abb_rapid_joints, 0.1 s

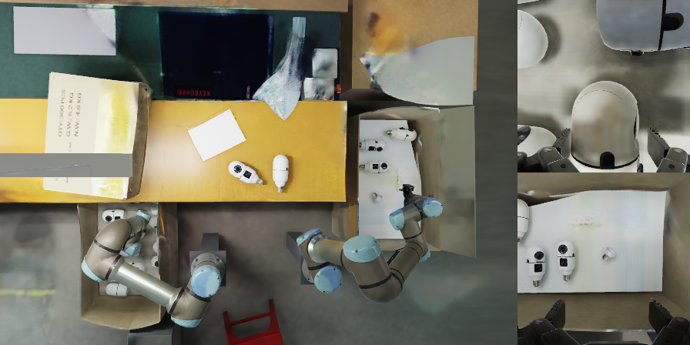R joints 23 -76 123 -137 -90 -156, 307 -627 600, 0 1 -100, -100 1 0, 87. L joints 152 5 91 -170 -98 64, 102 651 36, -2 -30 -95, 0 95 -30, 80. Camera 520 190 2660, -4 -8 -100, 0 -100 8
T_ROB_R: MoveAbsJ [23.1,-76.2,122.8,-136.8,-89.7,-156.0], vmax, fine, tool0;
T_ROB_R: g_MoveTo 87.2;
T_ROB_L: MoveAbsJ [151.8,4.7,91.1,-169.8,-98.0,64.0], vmax, fine, tool0;
T_ROB_L: g_MoveTo 79.7;

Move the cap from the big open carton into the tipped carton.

T_ROB_R: g_MoveTo 87.6;
T_ROB_L: MoveAbsJ [151.9,4.7,91.1,-169.7,-98.1,63.8], vmax, fine, tool0;
T_ROB_L: g_MoveTo 79.3;
